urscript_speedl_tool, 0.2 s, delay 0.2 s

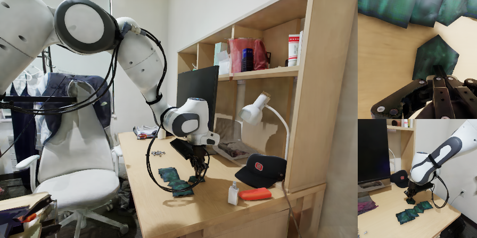R 93 371 719, 6 99 15, -46 -11 88, 0. Camera 390, 0 16 99, 100 -2 0

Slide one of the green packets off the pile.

speedl(in_tool([-0.037, 0.003, -0.077, 0.00, 0.02, 0.00]), a=5)
rq_move(254)
